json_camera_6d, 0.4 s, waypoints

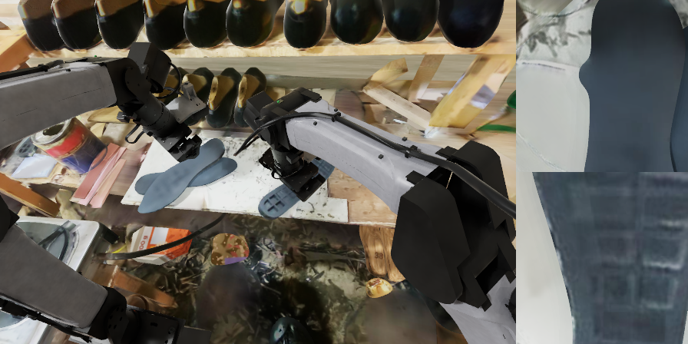R 80 20 607, 18 41 90, 67 62 -41, 93. L -181 -72 617, 15 28 95, 71 64 -30, 94. Camera 556, -11 -55 -82
{"right": {"position": [0.080, 0.020, 0.607], "rotation": [0.723, -0.672, 0.162, 0.668, 0.619, -0.413], "gripper": 0.093}, "left": {"position": [-0.181, -0.072, 0.617], "rotation": [0.693, -0.715, 0.097, 0.705, 0.642, -0.300], "gripper": 0.094}}

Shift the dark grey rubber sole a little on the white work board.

{"right": {"position": [0.089, 0.039, 0.619], "rotation": [0.711, -0.690, 0.136, 0.655, 0.580, -0.484], "gripper": 0.094}, "left": {"position": [-0.181, -0.072, 0.617], "rotation": [0.693, -0.714, 0.098, 0.705, 0.642, -0.301], "gripper": 0.094}}
